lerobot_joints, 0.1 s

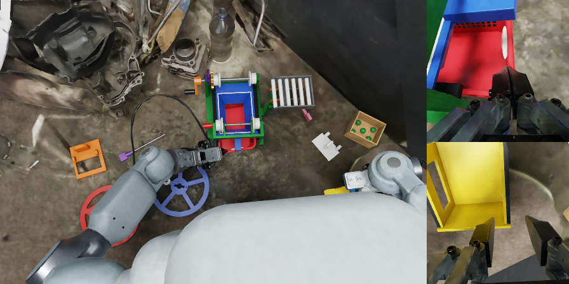R joints -99 39 26 113 -57 -24 -70, 169 -436 134, 1 -26 -97, 100 3 0, 34. L joints 62 -62 12 -80 17 -2 35, 321 -14 58, 21 -70 -69, -97 -9 -21, 2. Camera 104 48 1194, 22 -2 -98, -9 -100 0
{"right_j1.pos": -99.4, "right_j2.pos": 39.0, "right_j3.pos": 26.0, "right_j4.pos": 112.7, "right_j5.pos": -56.8, "right_j6.pos": -23.9, "right_j7.pos": -69.9, "right_grip.pos": 34, "left_j1.pos": 61.9, "left_j2.pos": -61.5, "left_j3.pos": 12.2, "left_j4.pos": -79.6, "left_j5.pos": 16.5, "left_j6.pos": -1.5, "left_j7.pos": 34.9, "left_grip.pos": 2}

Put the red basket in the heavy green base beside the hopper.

{"right_j1.pos": -99.4, "right_j2.pos": 39.0, "right_j3.pos": 26.0, "right_j4.pos": 112.7, "right_j5.pos": -56.8, "right_j6.pos": -23.9, "right_j7.pos": -69.9, "right_grip.pos": 35, "left_j1.pos": 61.8, "left_j2.pos": -61.5, "left_j3.pos": 12.1, "left_j4.pos": -79.4, "left_j5.pos": 16.3, "left_j6.pos": -1.8, "left_j7.pos": 35.0, "left_grip.pos": 0}
